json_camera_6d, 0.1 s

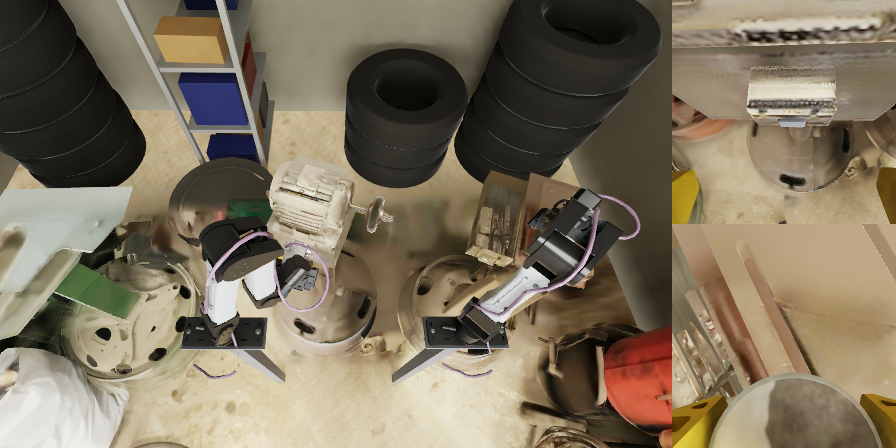R 627 21 1036, 40 9 91, 68 64 -36, 68. L -121 123 1075, 16 -26 95, 96 28 -8, 94. Camera 2120, 1 -48 -87
{"right": {"position": [0.627, 0.021, 1.036], "rotation": [0.618, -0.762, -0.193, 0.679, 0.642, -0.356], "gripper": 0.068}, "left": {"position": [-0.121, 0.123, 1.075], "rotation": [0.245, -0.924, -0.294, 0.957, 0.280, -0.082], "gripper": 0.094}}

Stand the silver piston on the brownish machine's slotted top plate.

{"right": {"position": [0.688, -0.006, 1.024], "rotation": [0.586, -0.731, -0.350, 0.626, 0.683, -0.377], "gripper": 0.027}, "left": {"position": [-0.121, 0.123, 1.075], "rotation": [0.246, -0.924, -0.293, 0.956, 0.280, -0.081], "gripper": 0.094}}
